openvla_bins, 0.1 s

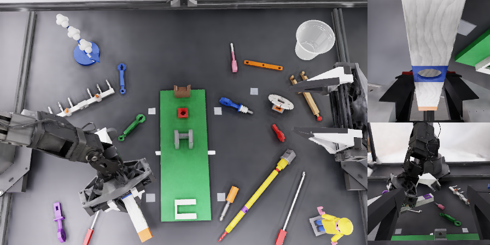R 178 -20 512, -100 -2 -3, 1 -96 28, 61. L -113 183 713, 24 67 70, 88 -45 13, 24. Camera 800, -1 -29 -96

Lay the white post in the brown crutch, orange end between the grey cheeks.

128 128 128 128 128 128 255 128 128 128 128 128 128 0
